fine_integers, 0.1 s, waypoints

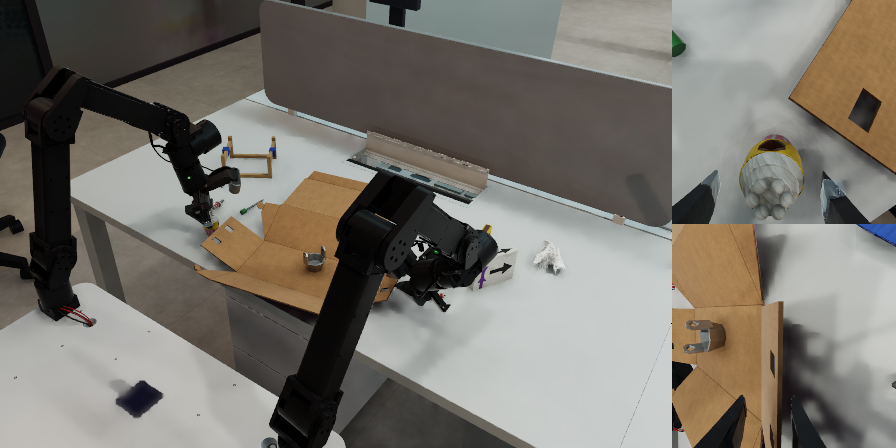R 407 -217 51, 19 77 -60, 15 -63 -76, 26. L 355 247 47, 16 -15 -98, -70 -72 0, 58. Camera -411 -663 833, 67 48 -57, 58 -81 0
40682,-21733,5117,-22354,-668,-3013,2644,35547,24705,4720,28227,-11444,3115,5814

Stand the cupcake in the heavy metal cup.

40849,-21645,4609,-22433,-393,-2917,2642,35792,24379,3717,28125,-11480,3233,5784
